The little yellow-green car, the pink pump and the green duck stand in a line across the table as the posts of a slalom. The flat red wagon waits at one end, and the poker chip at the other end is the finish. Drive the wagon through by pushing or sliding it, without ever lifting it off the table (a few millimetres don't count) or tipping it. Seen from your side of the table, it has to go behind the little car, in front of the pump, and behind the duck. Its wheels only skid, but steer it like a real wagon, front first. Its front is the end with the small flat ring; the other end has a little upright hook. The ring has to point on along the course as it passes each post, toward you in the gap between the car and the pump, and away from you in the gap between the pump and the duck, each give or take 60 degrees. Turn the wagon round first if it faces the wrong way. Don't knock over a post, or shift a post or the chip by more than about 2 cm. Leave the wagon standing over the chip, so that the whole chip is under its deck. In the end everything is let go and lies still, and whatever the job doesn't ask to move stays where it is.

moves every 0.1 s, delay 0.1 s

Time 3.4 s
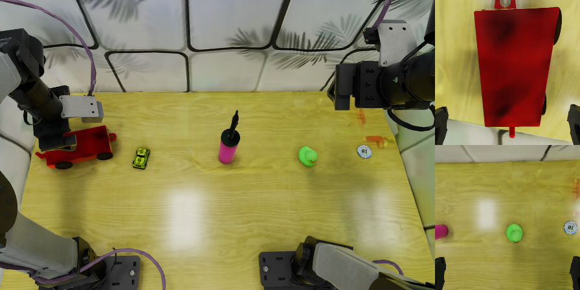C566 R562600322499589546600499505090 L418651325499600502528503404090

L503504492496501498500
L502504492496501498500
L502503492496501498500
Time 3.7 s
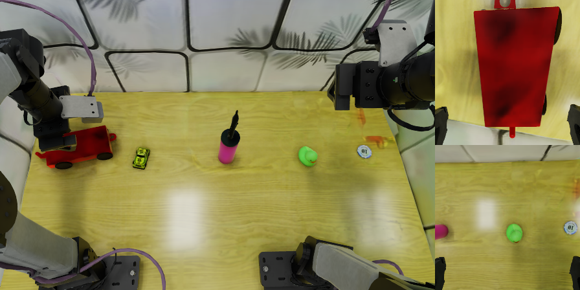C566 R562600322499589546600499505090 L418652325499600502528502404090

L503503493497501499500
L502502495
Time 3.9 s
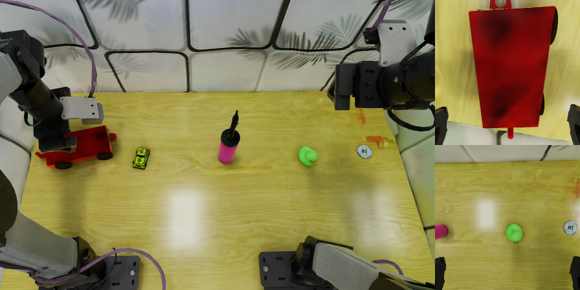C566 R562600322499589546600499505090 L419652324499600501527501404090

L502501497
hold
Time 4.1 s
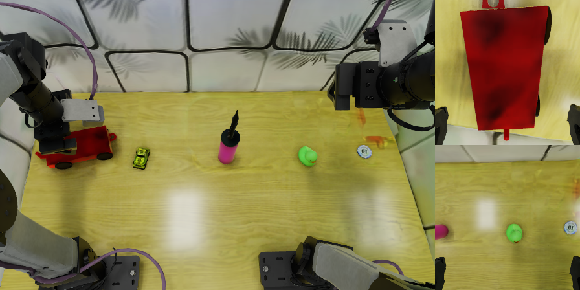C566 R562600322499589546600499505090 L419653323500600499527499404090

hold
hold
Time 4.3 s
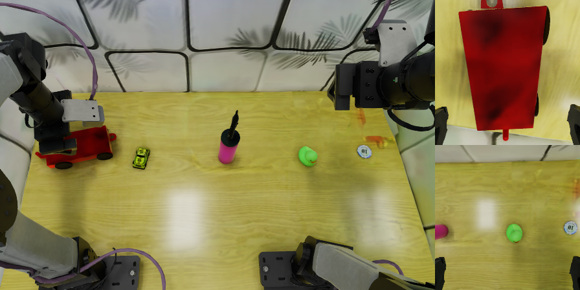C566 R562600322499589546600499505090 L419653323500600499527499404090

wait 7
L498506502
L497512503
L496516504500501500500
L496514505
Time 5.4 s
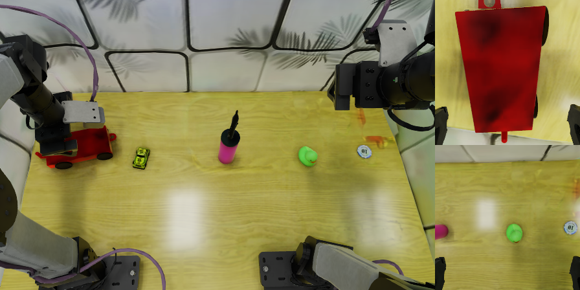C566 R562600322499589546600499505090 L419654322500600498527498404090

L496514505
L497512505
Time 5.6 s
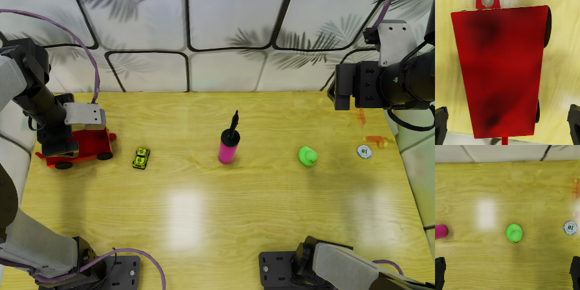C566 R562600322499589546600499505090 L419656323500600498526498404090

L497513504
L497512504
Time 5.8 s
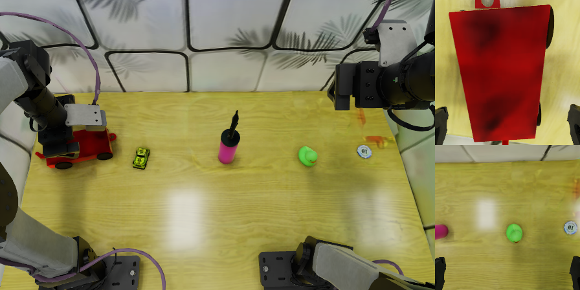C566 R562600322499589546600499505090 L419657323500600498526498404090

L497512504
L497512504
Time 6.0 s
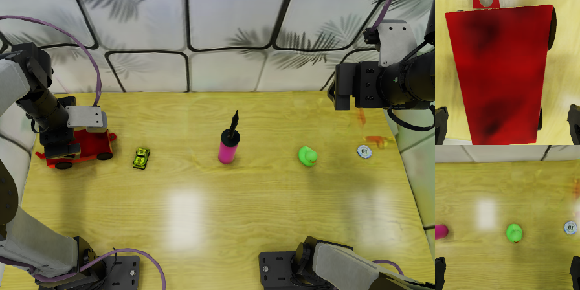C566 R562600322499589546600499505090 L419659323500600498526498403090

L497511504
L497509504
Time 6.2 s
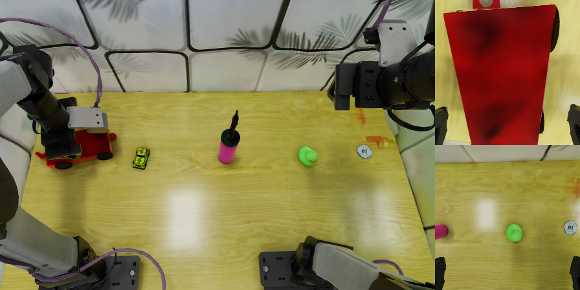C566 R562600322499589546600499505090 L419660323500600498526498403090

L497506504
L497504504
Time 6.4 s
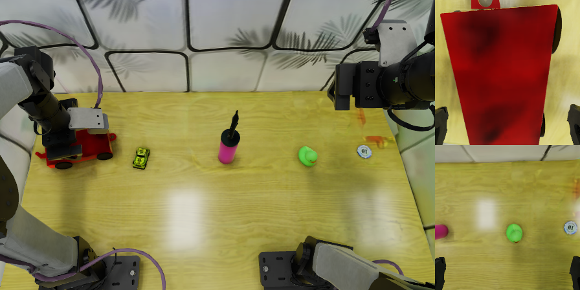C566 R562600322499589546600499505090 L419661323500600498526498403090

L498504503
L498504503
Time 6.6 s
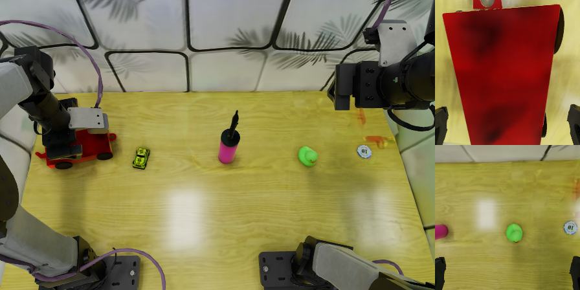C566 R562600322499589546600499505090 L419661323500600498526498403090

L498503502
L498502502
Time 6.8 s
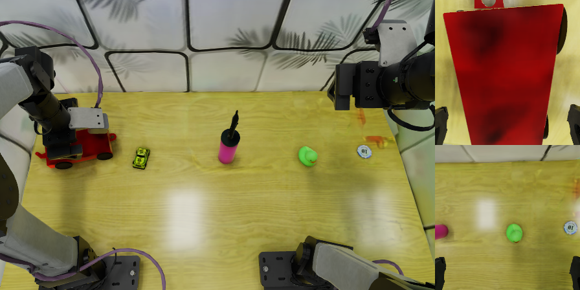C566 R562600322499589546600499505090 L418661323500600498526498403090

hold
hold
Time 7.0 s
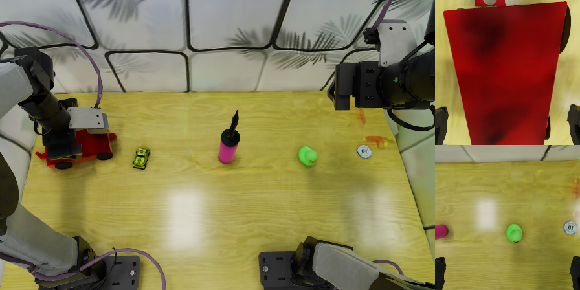C566 R562600322499589546600499505090 L418662324500600498526499403090

hold
hold
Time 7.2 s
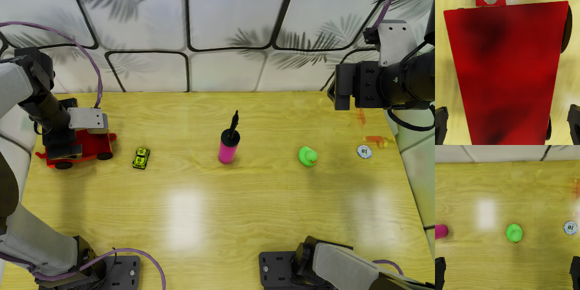C566 R562600322499589546600499505090 L418662324500600499526499403090

L500503501
L500507501
L500512500
L500515499
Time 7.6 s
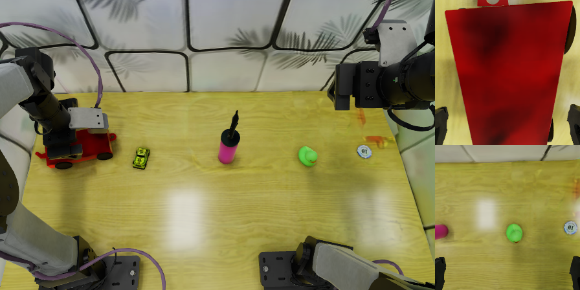C566 R562600322499589546600499505090 L418663324500600499526499403090

L501517499
L500515501
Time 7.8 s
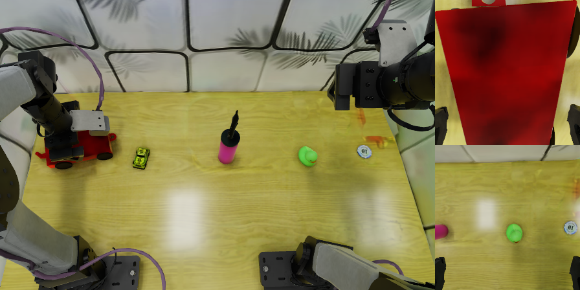C566 R562600322499589546600499505090 L418666323500600498526498403090

L500511502
L500509502
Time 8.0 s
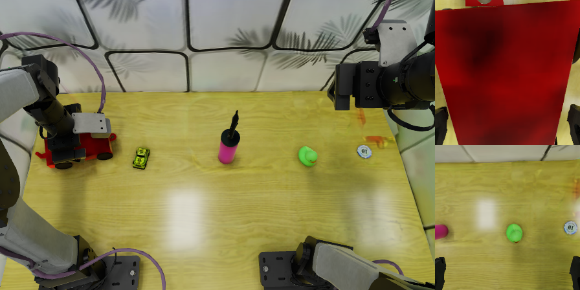C566 R562600322499589546600499505090 L418668323500600498526498403090

L500508501
L500510500
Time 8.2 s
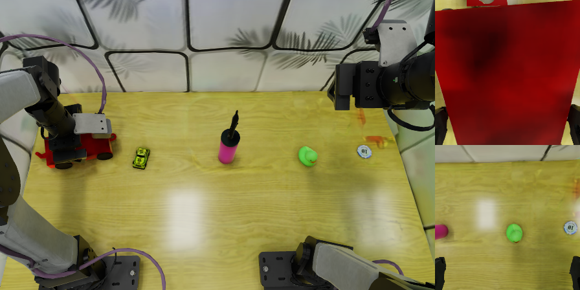C566 R562600322499589546600499505090 L418669324500600498526499403090

L501508499
L500508500
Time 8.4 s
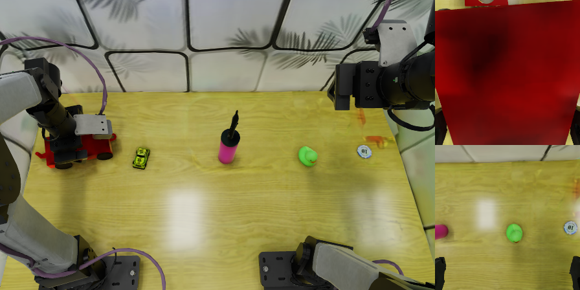C566 R562600322499589546600499505090 L418670324500600499526499403090

L500508500
L500507500500500500495
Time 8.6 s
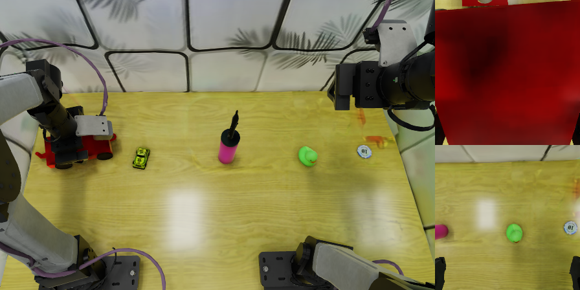C566 R562600322499589546600499505090 L418671324500600499526499403090

L501505498500500500495
L501502499500500500492
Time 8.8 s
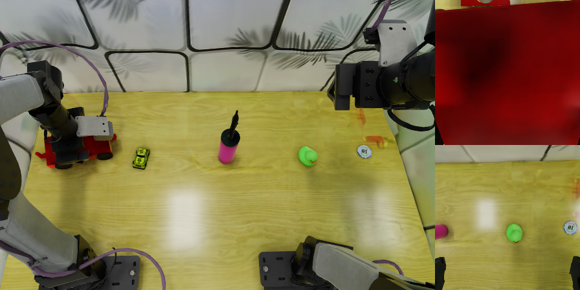C566 R562600322499589546600499505090 L418672324500600499526499403087

L501501499500500500492
L501500499500500500492
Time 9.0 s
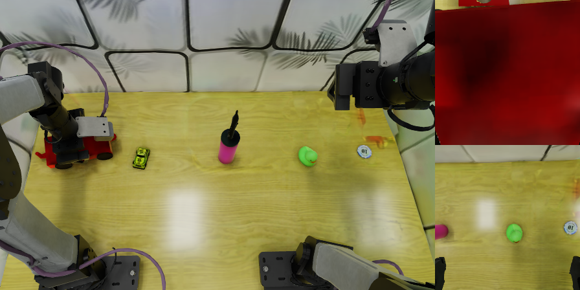C566 R562600322499589546600499505090 L418673324500600499526499403082

L501500499500500500492
L500500499500500500492
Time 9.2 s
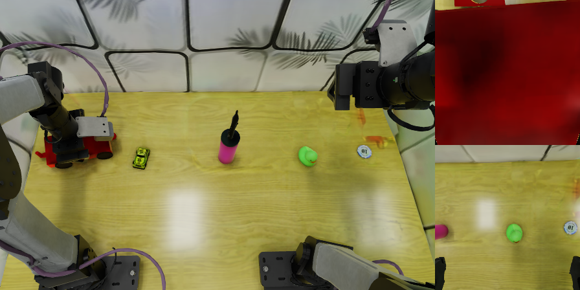C566 R562600322499589546600499505090 L418673324500600499526499403079

L500500499500500500495
L501500499500500500495
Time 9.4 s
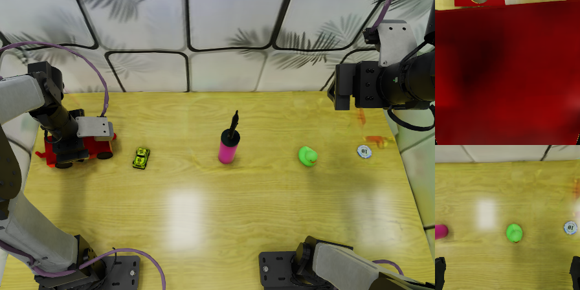C566 R562600322499589546600499505090 L418673324500600499526499403079

L501501499500500500506
hold
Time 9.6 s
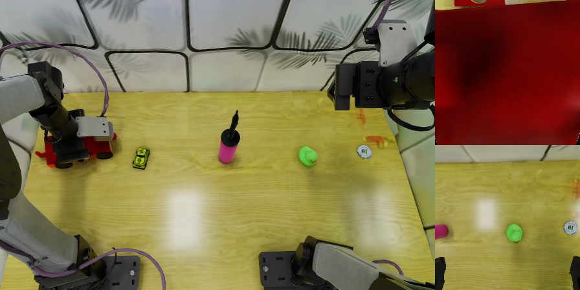C566 R562600322499589546600499505090 L418673324500600499526499403079

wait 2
R502501499499503502500 L504498504500501498500
R504503497497506503500 L508496509501502497500
R507505495496509505500 L516496519501503497500
R509507493495511506500 L522495529501505497500
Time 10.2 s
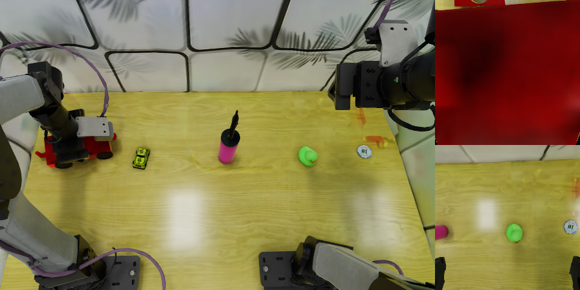C566 R563600322499589546600499503090 L418673324500600499526499403079

R509508491495512506500 L530496538501507497500
R507509490494511507500 L533496539500507498500
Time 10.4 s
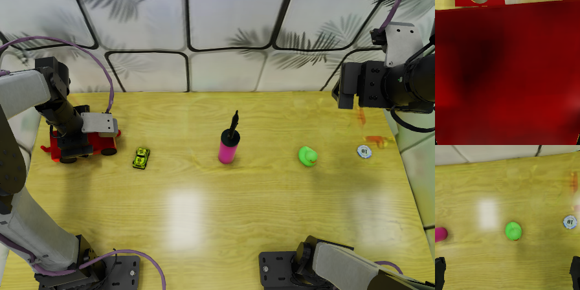C566 R565600322501589545600501497090 L422673329501600499521499402079

R504508491495508506500 L523496527500503498500
R504510490494508507500 L525496524500504499500
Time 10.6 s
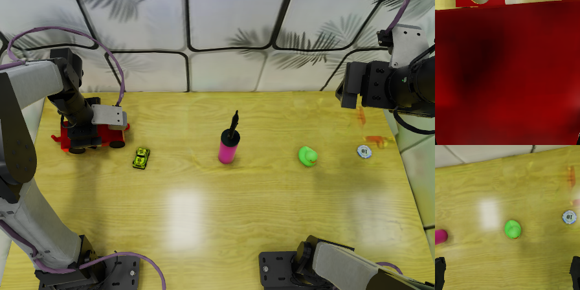C566 R567600321501590544600503491090 L427673335502600500516499401079

R504512490493509507500 L528496522499506499500
R505513489493510508500 L534496525499509499500
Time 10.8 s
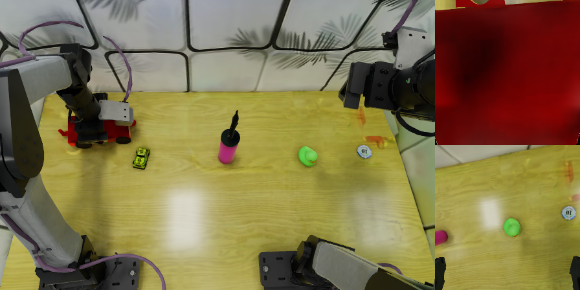C566 R568601320502590543599504488090 L430673337502600499513499401079

R506514488492511508500 L541496524499513499500
R506514488492512508500 L543496517499515499500
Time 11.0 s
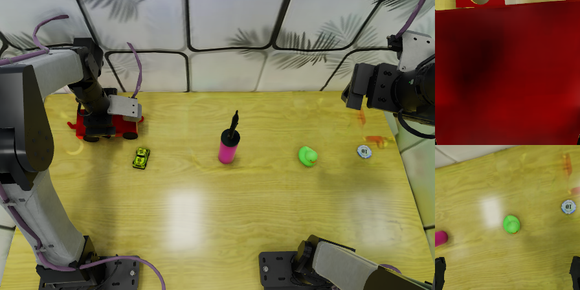C566 R570602319502591541598506482090 L435673342502600500507500400079

R505514488493512508500 L543496511498516500500
R505514488493512508500 L544496508499519500500
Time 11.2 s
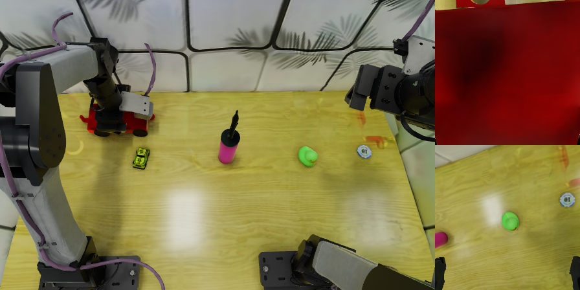C566 R571603318502592539597508476090 L442673345502600499499499400079

R505514488493512508500 L544496506499521500500
R505513488493511508500 L543496503499523500500
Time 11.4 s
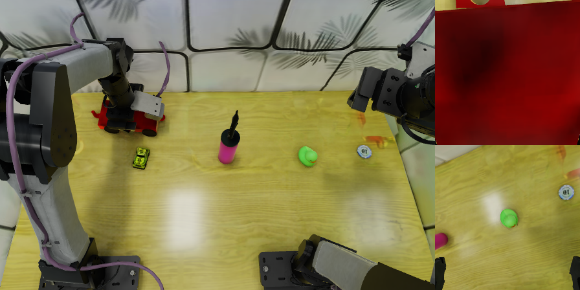C566 R573604317503593537595509470090 L450673346502600499489499401079

R505514488493511508500 L541496502499524500500
R505514488493512508500 L538496500499526500500
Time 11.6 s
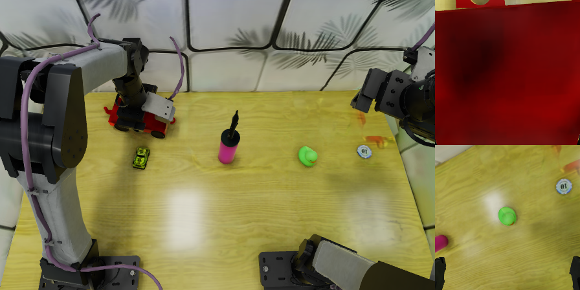C566 R575605316503594535593511465090 L457673346502600499477499403079

R504514488493512508500 L535496498499527500500
R504514488493512508500 L532491495501528500500
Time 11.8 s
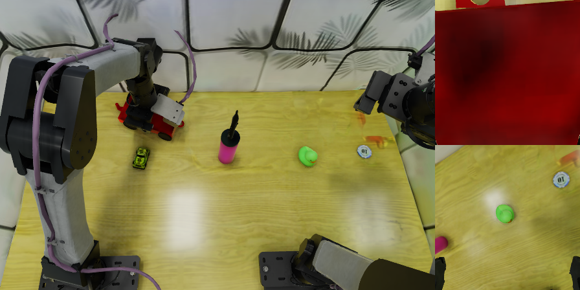C566 R576607314503594533591512459090 L463673346502600499465499406079

R504514488493512508500 L531486493502528499500
R504514488492512508500 L529487487502528499500
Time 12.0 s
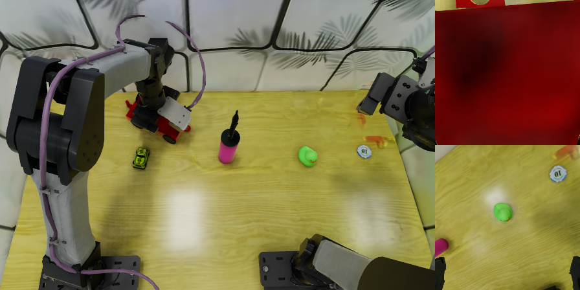C566 R578608313503595531588513454090 L468673345502600498452499412079

R504514488493512508500 L526487481502528499500
R504514488493512507500 L523488471502527499500
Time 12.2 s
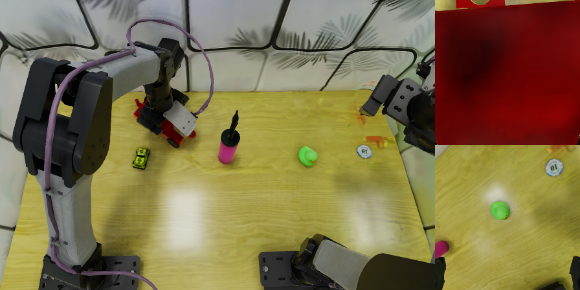C566 R579609312503596529585514448090 L472673342502600498441499420079

R504515488493512507500 L522488465502526499500
R501512491494509506500 L517488475502519499500
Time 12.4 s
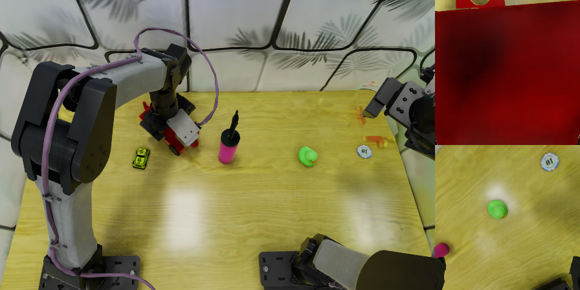C566 R581611311502596527581514443090 L475673337501600497430499428079

R501511491494508506500 L515489475503515499500
R501511491494508505500 L513490473504514498500
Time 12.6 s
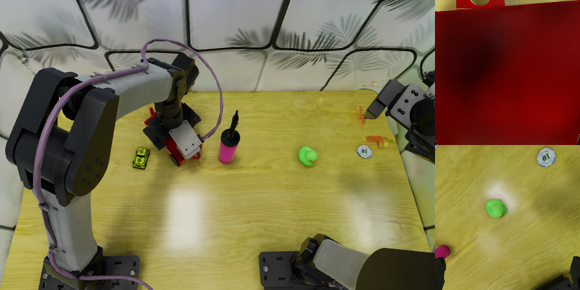C566 R581612311502597526578515440090 L478673331501600496423498436079

R502511490494509505500 L512490468503513498500
R502512489493509505500 L514490464502514499500
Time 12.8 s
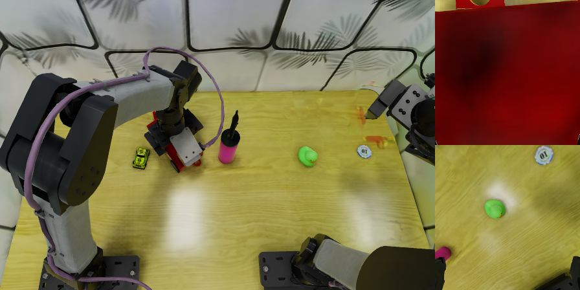C566 R582613310502597525576515437090 L479673326501600497420499441079

R502512489493509505500 L516491465503513498500
R503512489493509505500 L516491463503513498500
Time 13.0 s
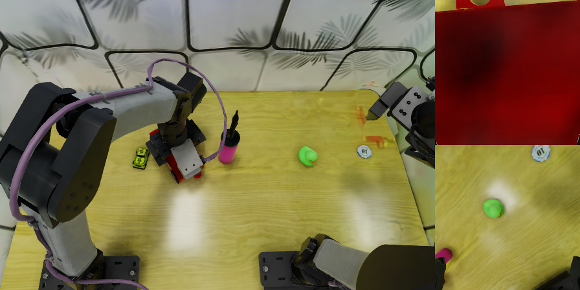C566 R583614310501597524573515434090 L481673319500600496415498447079

R501510490494507504500 L512491476503509498500
R501511490494507504500 L509492476502504498500
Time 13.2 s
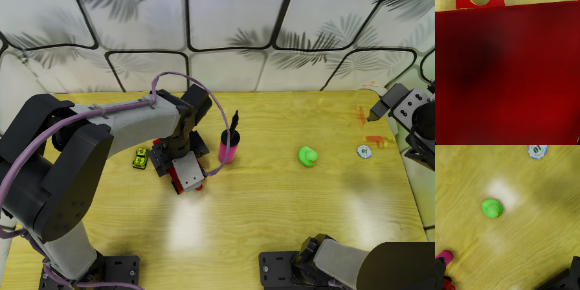C566 R584614309501597523571516431090 L482673312500600496412498453079

R501511489494508504500 L507492473503500498500
R502512489494509504500 L505492466502498498500
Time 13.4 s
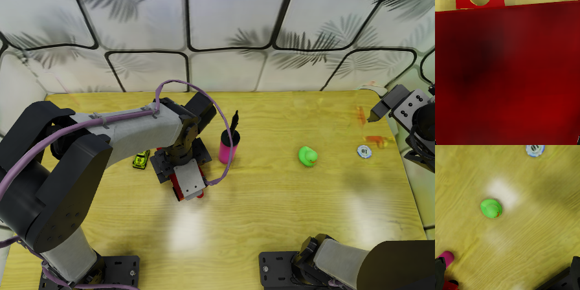C566 R584615309500598522569516429090 L483673309500600497410499455079

R504513489493510504500 L511492463501490498500
R506514489493511504500 L516492467502481498500
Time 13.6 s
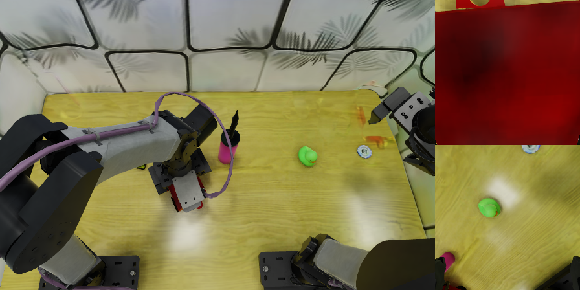C566 R584616308500598520565515426090 L483673301500600497410499456079

R507516489492513503500 L523494474502473498500
R507516489492513503500 L528496478501469498500
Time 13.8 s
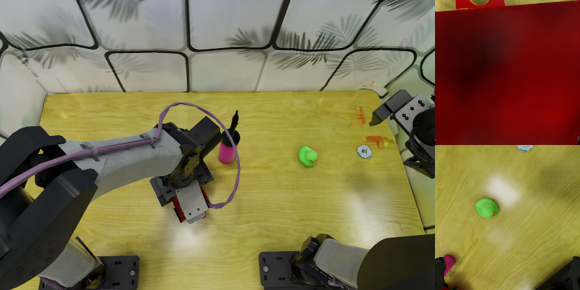C566 R585618307500598518561515423090 L485673296500600497413498451079

R506516489493514503500 L531495486501466499500
R507515489493514503500 L533495490500465499500
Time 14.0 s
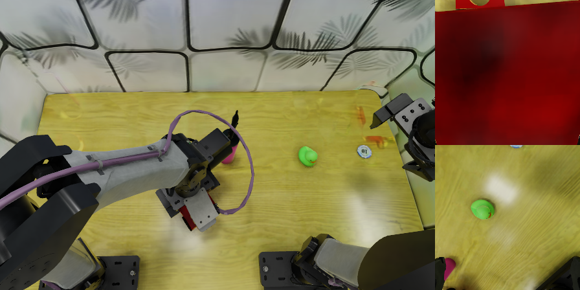C566 R586620306500599516557513419090 L489673291501600497420499440079

R507516489493514503500 L538494495500464500500
R506516490493514503500 L542495497500465500500
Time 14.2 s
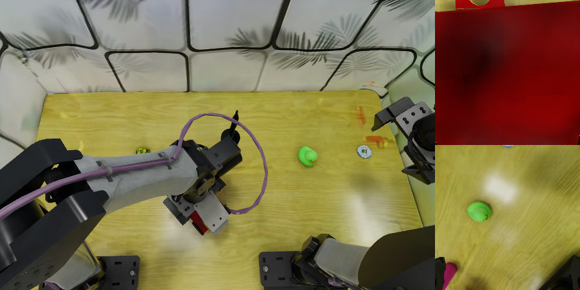C566 R588621305500599514551512415090 L494673289501600498429499429079

R506517490493514502500 L545494498500465500500
R505517490493514502500 L546495497500465500500
